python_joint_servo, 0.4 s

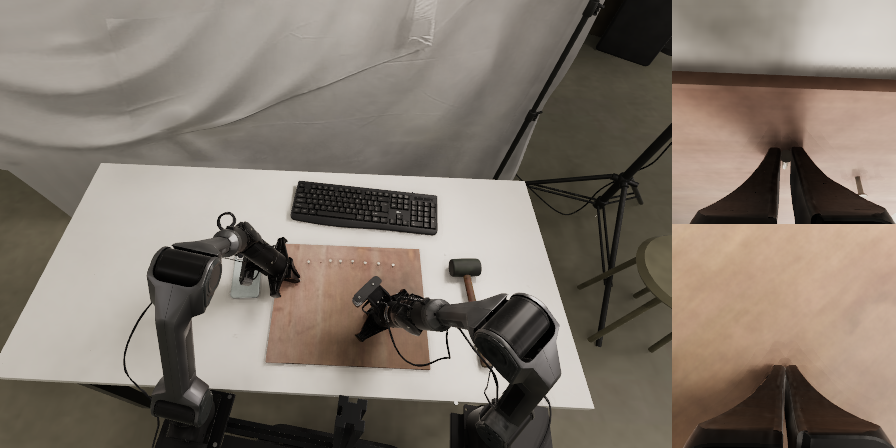R joints 50 104 -36 -12 1 9, 248 -68 21, 32 31 -90, 72 -69 2, 0. L joints -3 118 -62 -48 45 -64, 338 138 24, 0 -48 -88, 100 2 -1, 6. Camera -104 15 946, 56 2 -83, 5 -100 1
right.servo_j([0.875, 1.820, -0.628, -0.211, 0.011, 0.149])
right.gripper.move(0.000)
left.servo_j([-0.058, 2.062, -1.088, -0.830, 0.793, -1.116])
left.gripper.move(0.006)

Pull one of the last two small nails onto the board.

right.servo_j([0.881, 1.851, -0.599, -0.207, 0.039, 0.149])
left.servo_j([-0.061, 2.062, -1.082, -0.820, 0.793, -1.127])
left.gripper.move(0.016)
